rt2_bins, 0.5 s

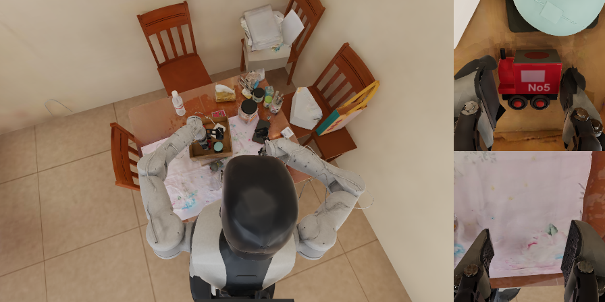R 425 -164 131, 26 7 -96, 29 -96 1, 65. L 502 165 36, 1 -20 -98, -100 -10 1, 53. Camera 35 58 1255, 33 -1 -94, 1 -100 1

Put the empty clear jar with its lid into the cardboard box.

0 128 128 128 128 128 128 115 127 128 128 129 128 130 119
